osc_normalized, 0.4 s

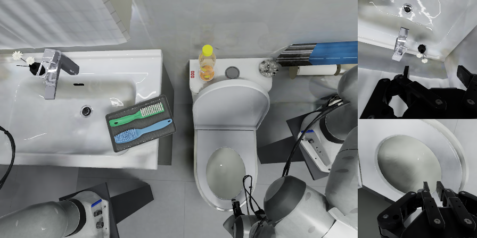R -202 -97 122, 46 -9 -88, -87 17 -47, 20. L 352 531 821, 50 1 -86, 0 100 1, 87. Camera 10 -13 1290, 24 3 -97, -31 -94 -11

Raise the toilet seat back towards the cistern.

[-0.428, 0.157, -0.376, 0.013, 0.041, 0.024, 0.52, 0.000, 0.000, 0.000, 0.000, 0.000, 0.000, -1.00]
